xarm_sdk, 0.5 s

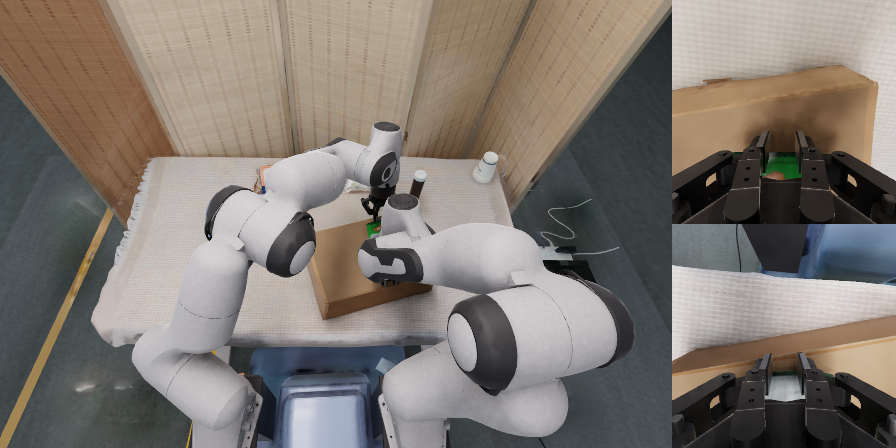R 305 -199 133, -14 -3 -99, -11 99 -2, 24. L 519 -187 148, -20 -6 -98, 13 -99 3, 24. Camera -157 -24 1125, 55 -2 -83, 0 -100 2
right.set_servo_cartesian([305.0, -199.3, 132.6, -178.8, -8.0, -174.0])
right.set_gripper_position(238)
left.set_servo_cartesian([519.0, -187.4, 147.6, 178.1, 11.7, 7.0])
left.set_gripper_position(240)

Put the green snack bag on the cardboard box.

right.set_servo_cartesian([288.4, -203.3, 181.9, -180.0, -5.7, -173.4])
right.set_gripper_position(237)
left.set_servo_cartesian([542.5, -173.2, 180.4, 180.0, 12.2, 6.6])
